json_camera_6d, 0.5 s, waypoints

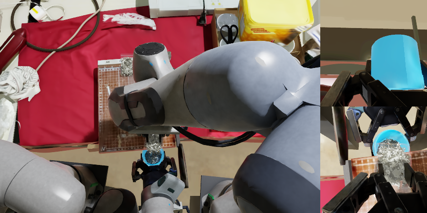R -20 102 858, 1 69 73, -100 0 1, 36. L -24 166 913, -8 -50 86, -99 10 -3, 72. Camera 907, 0 -32 -95
{"right": {"position": [-0.020, 0.102, 0.858], "rotation": [-0.007, 0.727, -0.686, -1.000, 0.002, 0.013], "gripper": 0.036}, "left": {"position": [-0.024, 0.166, 0.913], "rotation": [0.071, 0.859, 0.507, -0.994, 0.100, -0.031], "gripper": 0.072}}

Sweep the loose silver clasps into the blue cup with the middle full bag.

{"right": {"position": [-0.026, 0.061, 0.846], "rotation": [-0.005, 0.737, -0.675, -1.000, -0.002, 0.006], "gripper": 0.000}, "left": {"position": [-0.024, 0.166, 0.913], "rotation": [0.071, 0.859, 0.507, -0.994, 0.101, -0.031], "gripper": 0.031}}
